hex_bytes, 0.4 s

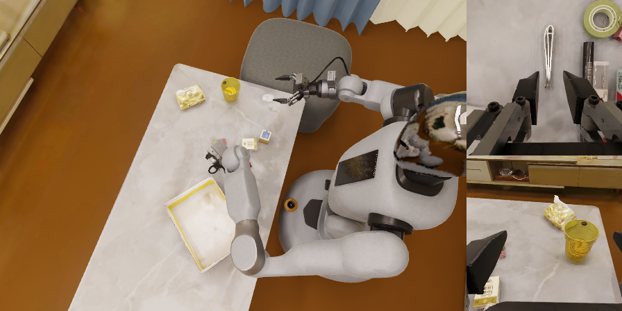R 179 1096 652, -95 28 15, 15 1 99, 98. L -61 1298 403, -27 92 27, 71 0 71, 26. Camera 1360, 1 95 31, 100 -1 0

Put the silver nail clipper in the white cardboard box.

8008008008008008000008187EF86C7F67F3816BE3
